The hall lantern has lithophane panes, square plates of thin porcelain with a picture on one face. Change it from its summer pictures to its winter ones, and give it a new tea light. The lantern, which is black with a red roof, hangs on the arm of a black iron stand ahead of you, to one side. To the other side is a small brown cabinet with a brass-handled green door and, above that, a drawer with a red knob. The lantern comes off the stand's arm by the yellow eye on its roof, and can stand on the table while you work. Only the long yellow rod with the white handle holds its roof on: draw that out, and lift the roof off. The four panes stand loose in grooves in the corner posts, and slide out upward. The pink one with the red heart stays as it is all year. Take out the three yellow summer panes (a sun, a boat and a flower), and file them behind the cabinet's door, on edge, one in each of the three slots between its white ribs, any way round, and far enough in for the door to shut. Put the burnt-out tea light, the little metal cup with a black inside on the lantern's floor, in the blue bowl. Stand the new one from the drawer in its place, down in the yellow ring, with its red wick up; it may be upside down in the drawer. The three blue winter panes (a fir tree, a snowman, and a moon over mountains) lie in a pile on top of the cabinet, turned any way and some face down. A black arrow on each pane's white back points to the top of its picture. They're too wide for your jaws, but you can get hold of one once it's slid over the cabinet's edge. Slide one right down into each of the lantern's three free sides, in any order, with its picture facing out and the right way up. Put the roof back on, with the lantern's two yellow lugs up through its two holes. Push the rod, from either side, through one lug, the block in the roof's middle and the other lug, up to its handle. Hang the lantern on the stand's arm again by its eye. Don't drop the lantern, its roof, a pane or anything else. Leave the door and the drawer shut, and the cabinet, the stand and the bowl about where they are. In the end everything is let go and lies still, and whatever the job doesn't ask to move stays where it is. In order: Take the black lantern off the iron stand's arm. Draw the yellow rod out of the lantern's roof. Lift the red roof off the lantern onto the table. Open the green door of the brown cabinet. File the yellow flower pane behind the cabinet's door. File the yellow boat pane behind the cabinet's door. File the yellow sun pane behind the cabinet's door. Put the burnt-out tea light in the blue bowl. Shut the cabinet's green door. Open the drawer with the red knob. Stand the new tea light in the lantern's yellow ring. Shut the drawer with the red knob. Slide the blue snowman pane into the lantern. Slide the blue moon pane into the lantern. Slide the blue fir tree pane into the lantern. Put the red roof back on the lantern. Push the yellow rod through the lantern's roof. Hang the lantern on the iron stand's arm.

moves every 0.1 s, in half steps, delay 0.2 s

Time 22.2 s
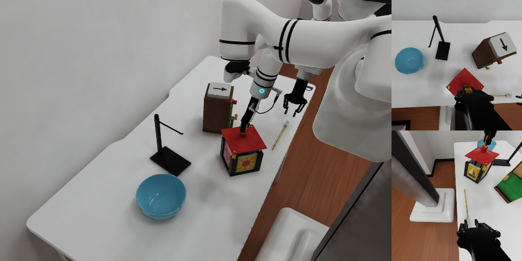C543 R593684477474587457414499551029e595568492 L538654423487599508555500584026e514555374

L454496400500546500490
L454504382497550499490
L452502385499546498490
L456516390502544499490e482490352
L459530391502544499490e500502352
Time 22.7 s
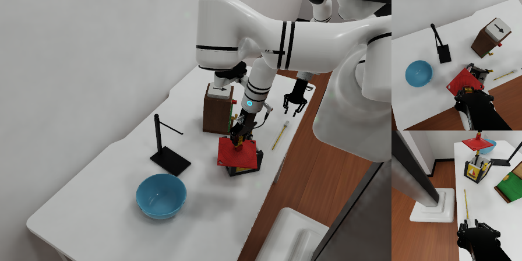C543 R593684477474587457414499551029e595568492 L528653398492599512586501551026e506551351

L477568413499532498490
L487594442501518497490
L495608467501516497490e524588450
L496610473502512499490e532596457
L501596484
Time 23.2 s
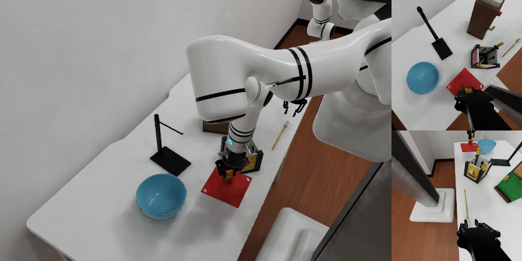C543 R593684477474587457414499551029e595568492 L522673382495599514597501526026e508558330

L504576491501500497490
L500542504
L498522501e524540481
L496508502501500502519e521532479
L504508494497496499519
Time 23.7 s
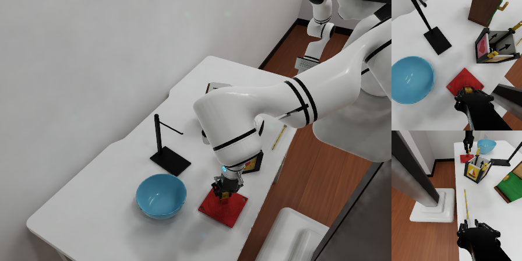C543 R593684477474587457414499551029e595568492 L521685381496599515597501524026e512571326

L503502496497500499517
hold
hold
hold
hold
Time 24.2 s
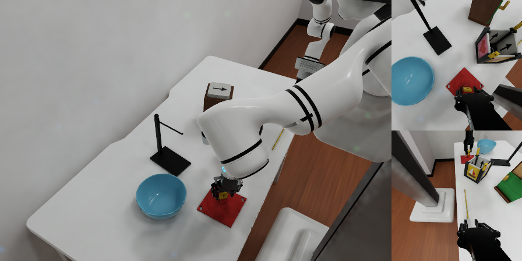C543 R593684477474587457414499551029e596568492 L521686381496599514597500525043e513571324

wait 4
R468492485503528514500 L494462496
R436484470503558528500 L488422495501498502500
R428480460502574526500 L459402489504494504500e488430459
R429480461503576523500 L437404476504492507500e496418451
R421472459504578518500 L413418452501494511500
R420470460503580510500 L407428444501502511500
R411460460497580499500 L403430444499502512500
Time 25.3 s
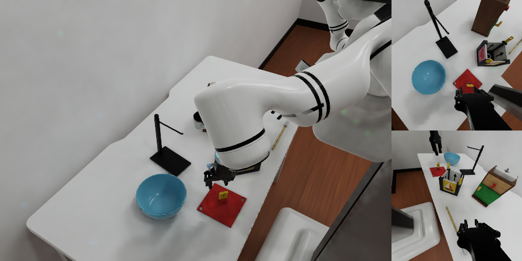C543 R570677468436576495465477591029e598569492 L510664375492598516596503526043e512555316

R408454463493580490500 L403432445499498512500
R403438468477568485500 L440458470500498509500
R408432472463558480500 L474484488500496504500
R416470497470540484500
R425512506477526489500 L502498504
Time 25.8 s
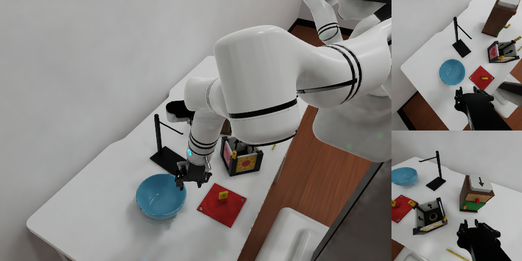C543 R549665461450584519522491597029e589568487 L496654366486598515596509526043e514541310

R465522511487514493500
R483502502
hold
hold
hold
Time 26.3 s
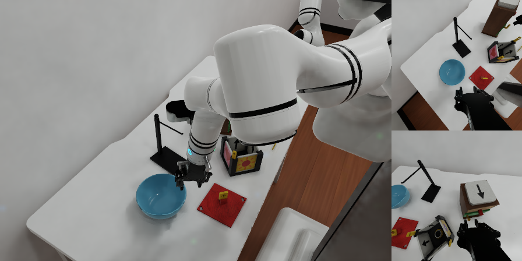C543 R539667462456588515532500595029e585559487 L496654366486598515596509526043e514541310

R496522502500500500495
R493542504498498501495
R491544504500498500494
R488536504
R488522499
R496512500
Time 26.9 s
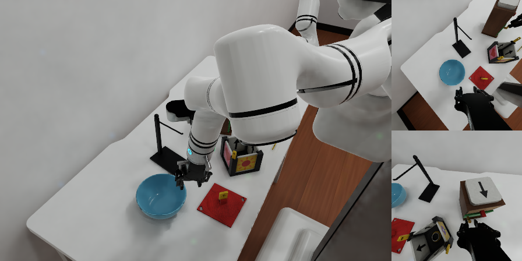C543 R537674463455588515531500595023e585562486 L496654366486598516596509526043e514541310

R500506500500500500495
R503504501500500500495
R502502499500500500490
R502502499500502500491
R502502499500502500492
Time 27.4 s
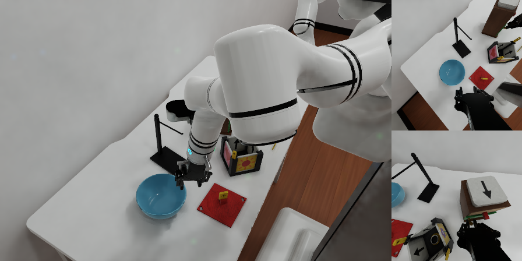C543 R536675463455588515531500595014e585564486 L496654366486598516596509526043e514541310

R502502499500500500494
R500500500500500500495
R500500500500500500495
R500500500500500500495
R500500500500500500505
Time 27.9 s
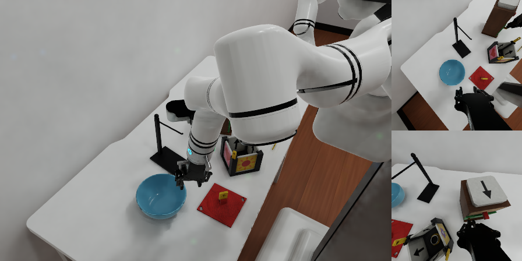C543 R536675463455588515532500595011e585564486 L496654366486598516596509526043e514541310

hold
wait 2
R521500507499492498500
R540502513499486498500
R559502524500478496500
R568502533502474495500
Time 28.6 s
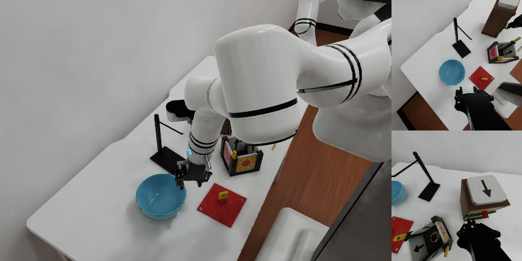C543 R541675464454588511523500597011e589562489 L496654366486598516596509526043e514541310

R568500547502474495500
R563500554500474496500
R553500565502472495500
R545500572502472495500
R532500578503474496500
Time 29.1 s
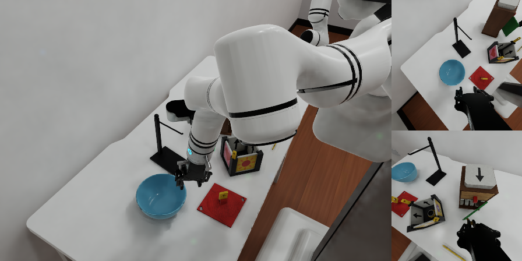C543 R555675472457590497495501600011e602555498 L496654366486598516596509526043e514541310

R524500584504474496500
R509500585505472497500
R498500586505472497500
R487500582505474497500
R478500578504476498500
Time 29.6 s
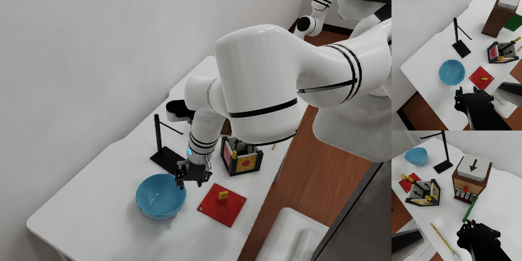C543 R559676486462592487471501596011e612551503 L496654366486598516596509526043e514541310

R481500552502484499500
R487500533502492499500
R496500513502494499514
R497500508502498499512
R498500501500498500509
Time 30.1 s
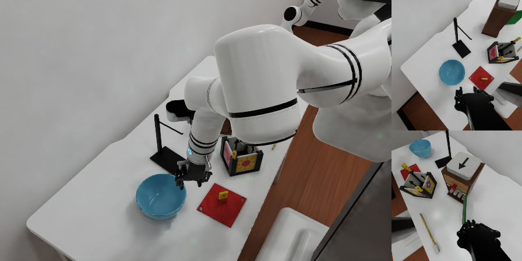C543 R556676498465592484458500591013e615555503 L496654366486598516596509526043e514541310

hold
hold
hold
hold
hold
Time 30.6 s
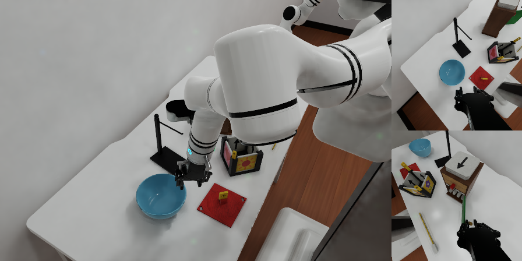C543 R556676499465593484457500590022e614552503 L496654366486598516596509526043e514541310

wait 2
R508476507
R514450515503500501500
R508428498501500493500
R499420476497498486500
R466448428495496476500
R450486395494500465500
R437504364502498468500
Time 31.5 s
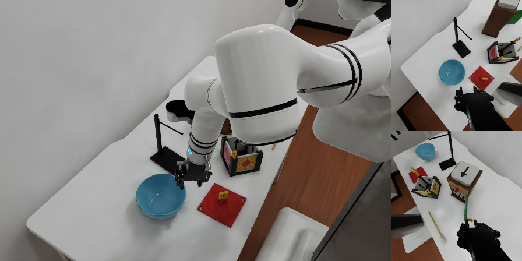C543 R558663494476596483461507592022e606541498 L496654366486598516596509526043e514541310

R442508366511502472500
R455510364517502480500
R458512367520504486500
R459516368518502491500
R453518374515502495500
